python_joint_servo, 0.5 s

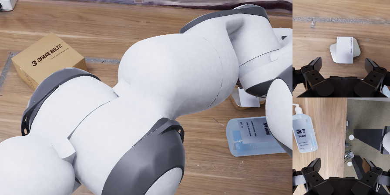R joints 1 -40 0 -154 0 112 44, 327 -246 310, -3 0 -100, -100 -2 3, 85. L joints -36 49 -9 -77 34 134 -112, 619 -250 118, 38 7 -92, 7 -100 -5, 85. Camera 21 -5 889, 57 5 -82, 9 -100 0
right.servo_j([0.013, -0.693, -0.002, -2.679, -0.002, 1.958, 0.775])
right.gripper.move(0.085)
left.servo_j([-0.626, 0.850, -0.153, -1.338, 0.600, 2.347, -1.955])
left.gripper.move(0.085)

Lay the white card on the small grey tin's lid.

left.servo_j([-0.628, 0.858, -0.152, -1.328, 0.604, 2.350, -1.954])
